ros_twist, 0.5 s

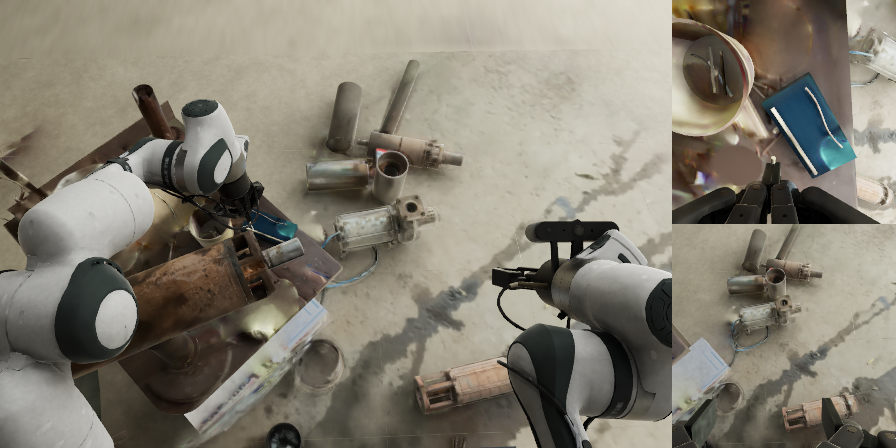R 348 -364 390, 47 1 -88, -2 -100 -2, 89. L 610 178 126, -15 -10 -98, 56 -83 0, 3. Camera 71 -13 1158, 44 -3 -90, -3 -100 1

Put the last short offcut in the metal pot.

right_twist: {linear: {x: 0.000, y: 0.000, z: 0.000}, angular: {x: 0.00, y: 0.00, z: 0.00}}
right_gripper: {position: 0.089}
left_twist: {linear: {x: 0.030, y: 0.110, z: 0.009}, angular: {x: 0.08, y: -0.11, z: 0.05}}
left_gripper: {position: 0.000}
